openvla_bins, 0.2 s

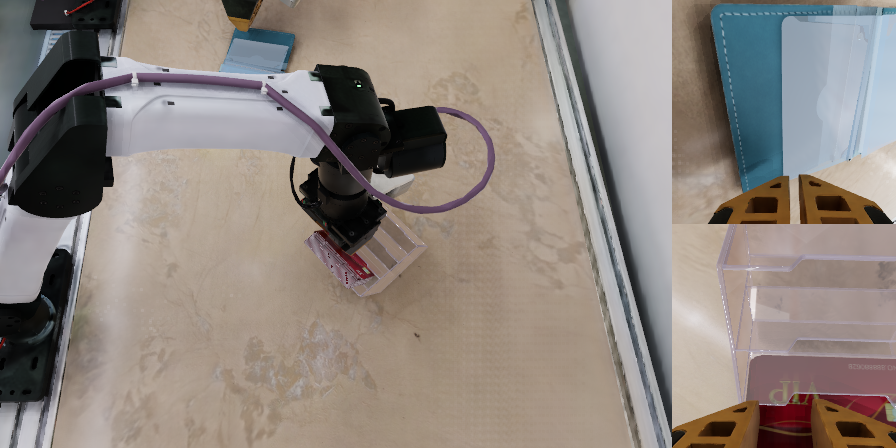R 4 11 755, -4 46 89, 67 67 -32, 23. L -151 -327 958, -10 77 63, -20 61 -77, 0. Camera 753, 1 -44 -90

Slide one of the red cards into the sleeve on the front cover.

128 128 128 127 130 129 65 128 128 128 128 128 128 0
